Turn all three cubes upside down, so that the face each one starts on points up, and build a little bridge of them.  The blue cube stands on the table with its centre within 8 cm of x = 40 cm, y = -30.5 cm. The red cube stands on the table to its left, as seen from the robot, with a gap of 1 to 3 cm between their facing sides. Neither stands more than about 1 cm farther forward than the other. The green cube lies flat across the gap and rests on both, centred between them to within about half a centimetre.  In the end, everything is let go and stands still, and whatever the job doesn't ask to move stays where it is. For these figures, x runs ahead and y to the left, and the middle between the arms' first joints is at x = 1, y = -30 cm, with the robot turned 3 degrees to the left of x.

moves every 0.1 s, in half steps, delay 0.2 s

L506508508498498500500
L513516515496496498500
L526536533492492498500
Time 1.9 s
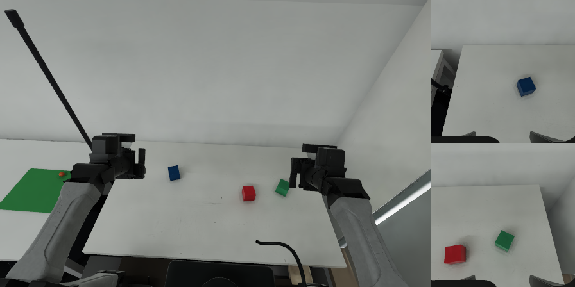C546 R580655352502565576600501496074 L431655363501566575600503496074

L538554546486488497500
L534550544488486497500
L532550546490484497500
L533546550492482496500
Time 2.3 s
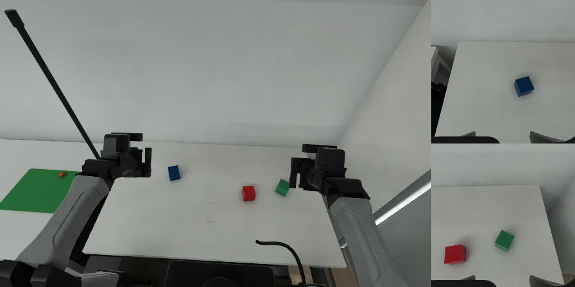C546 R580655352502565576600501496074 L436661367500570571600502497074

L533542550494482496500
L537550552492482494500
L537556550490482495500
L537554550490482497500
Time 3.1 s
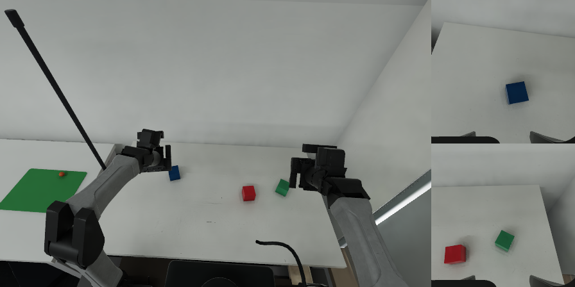C546 R580655352502565576600501496074 L447677381494578562600501510074

L526552531494488496500
L524544529496488496500
L524542531496490498500
L521542525494490498500
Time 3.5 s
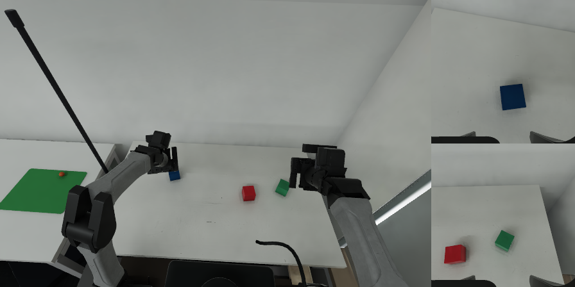C546 R580655352502565576600501496074 L451687386491581557599500515074

L519540517494492498500
L515534513494492500500
L510526507496494500500
L510526507496496500500
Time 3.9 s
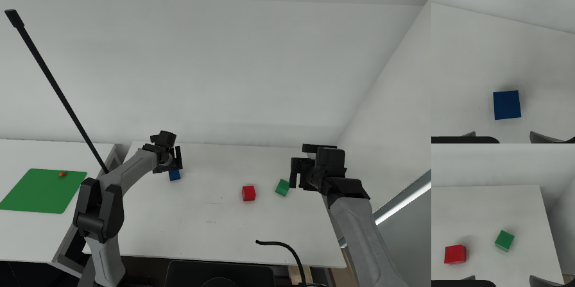C546 R580655352502565576600501496074 L453691390490582556598499518074

L508526506494496500500
L510530507494496500500
L512532507494496500500
L510530501494496500500
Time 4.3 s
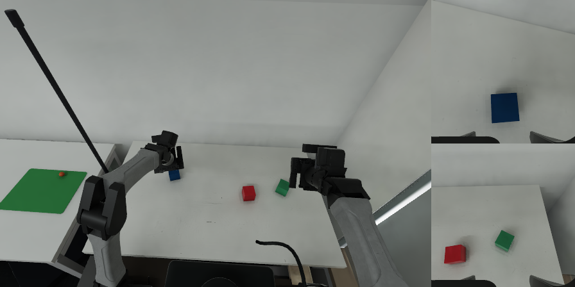C546 R580655352502565576600501496074 L454693391490583555598499520074

L508526500494496500500
L506520500
L506518500
L504518498
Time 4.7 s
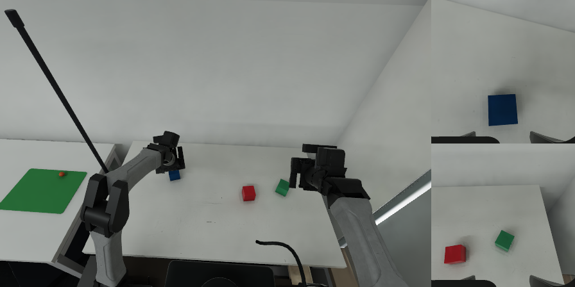C546 R580655352502565576600501496074 L455695392490583554598499521074

L504520496
L504518496
L502512496
L500504498
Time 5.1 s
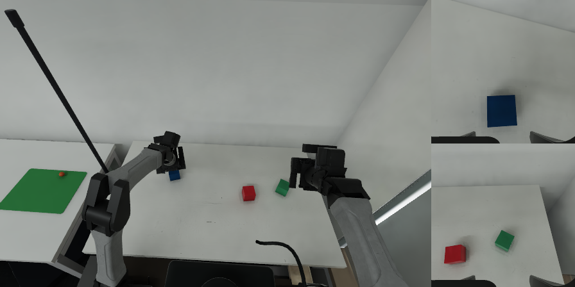C546 R580655352502565576600501496074 L456696392489584554598499522074

hold
hold
L498500496
L498502496
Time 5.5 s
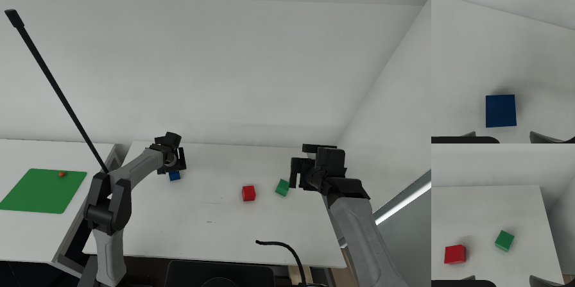C546 R580655352502565576600501496074 L456697393489584553598499522074

L498500496
hold
hold
hold
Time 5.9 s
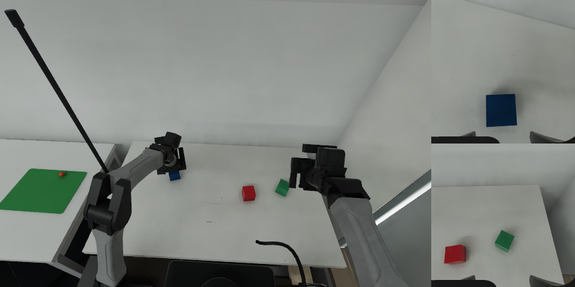C546 R580655352502565576600501496074 L456697392489584553598499522074

hold
R494500500496500504500 L496518508494496502500
R490500503492500508500 L493538518486492505500
R476500503485502519500 L488562533486492505500
R464512502475502527500 L482580533486492505500
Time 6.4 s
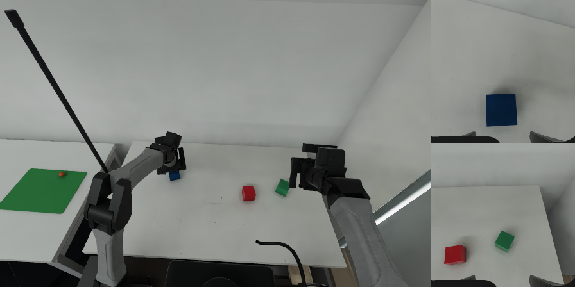C546 R580654352502565576600501496074 L456698393488585552597500522074

R466524494473502523500 L481564517488494503500
R459530488467502528500 L479546521494496500500
R451530485464502532500 L483532527
R443524491462502536500 L489520529
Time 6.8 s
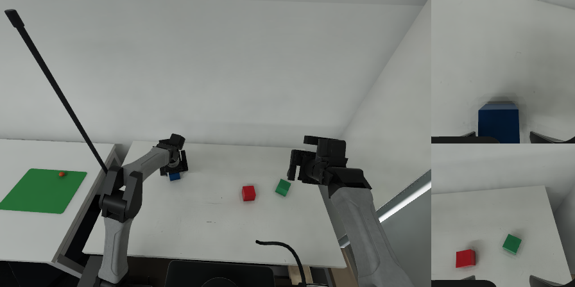C546 R577651355497567574599510495074 L455709397485588544597504524074

R441524489460502540500 L493518524
R439524485458502540500 L497514520504500498460
R439524483456504540500 L499506520506500498460
R437522483456504540500 L499502520506502498460
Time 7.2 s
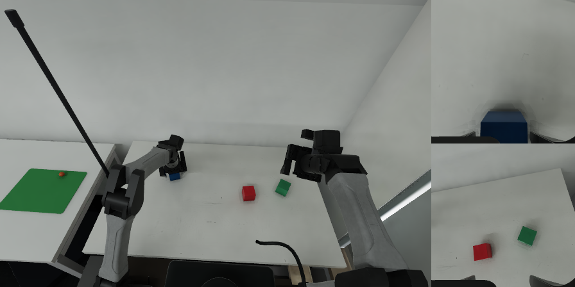C546 R570650357487574566597524492074 L453713398484589543596505526067

R435520483456502542500 L499502518506502498460
R435520483456502542500 L499484516506502498460
R437518483456502542500 L499464514506502498460
R437516483456504540500 L503436512510504491490
